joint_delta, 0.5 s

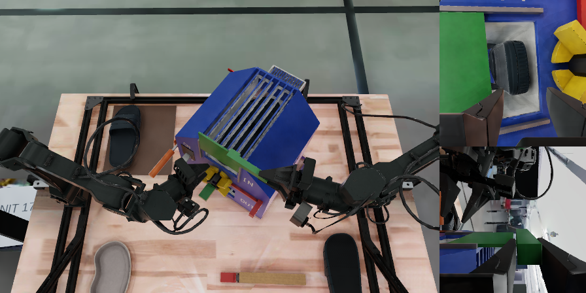R joints 29 66 52 14 45 -90, -56 -89 369, 30 96 0, 1 0 100, 16. L joints -20 85 59 -3 -57 65, -1 46 251, 61 -74 -28, -17 22 -96, 34. Camera -299 -2 1020, 43 1 -90, 1 -100 -1

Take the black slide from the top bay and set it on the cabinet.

R500502548454500500488 L506507503509506508499
